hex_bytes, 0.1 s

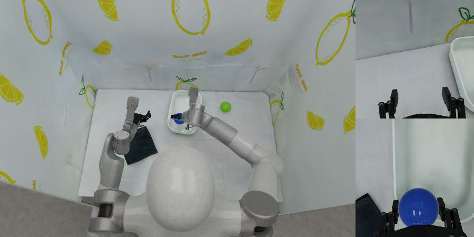R 5 1172 514, -26 91 34, 95 30 -10, 60. L -185 1105 521, 16 57 81, 98 0 -19, 71. Camera 1288, 0 92 40, 100 1 0

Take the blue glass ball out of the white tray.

8038007FD8008008005DC800800800800800800000
